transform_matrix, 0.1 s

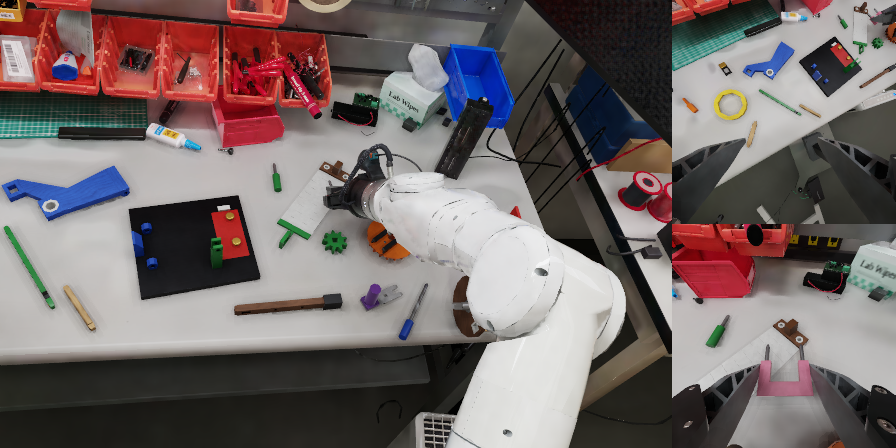R 677 -184 37, 67 21 -71, 31 -95 0, 56. L 382 382 251, 25 -22 -94, -35 -93 12, 82. Camera -15 -8 858, 60 -15 -79, 0 -98 18
right matrix: 0.675 0.307 0.671 0.677 0.220 -0.952 0.215 -0.184 0.705 0.002 -0.710 0.037; gripper: 0.056
left matrix: 0.903 -0.348 0.252 0.382 -0.298 -0.930 -0.216 0.382 0.310 0.120 -0.943 0.251; gripper: 0.082

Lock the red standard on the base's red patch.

right matrix: 0.674 0.282 0.683 0.679 0.196 -0.959 0.203 -0.206 0.712 -0.003 -0.702 0.041; gripper: 0.015
left matrix: 0.903 -0.348 0.252 0.382 -0.298 -0.930 -0.215 0.382 0.309 0.119 -0.944 0.251
